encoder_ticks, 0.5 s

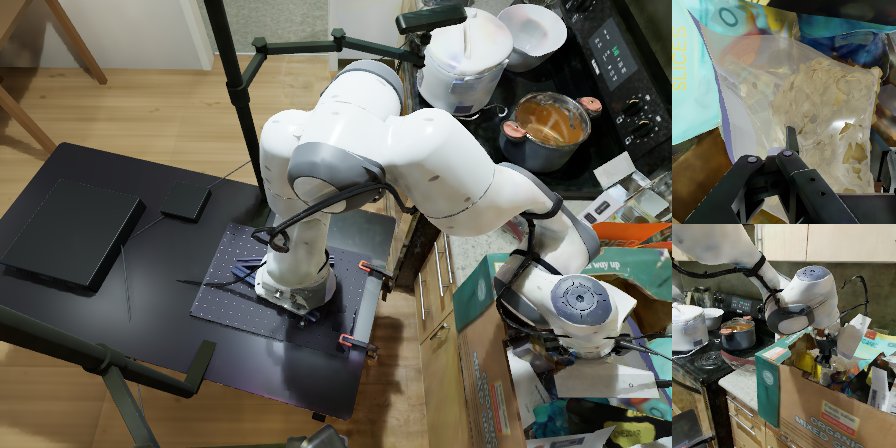R joints 5 2 -13 -134 30 164 -135, 614 -85 702, 50 7 -86, -85 -15 -51, 49. Camera 161 -354 1513, -12 47 -88, 97 24 0
2108,2072,1903,520,2391,3909,515,49

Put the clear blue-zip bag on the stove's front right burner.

2106,2021,1900,669,2232,3717,695,0
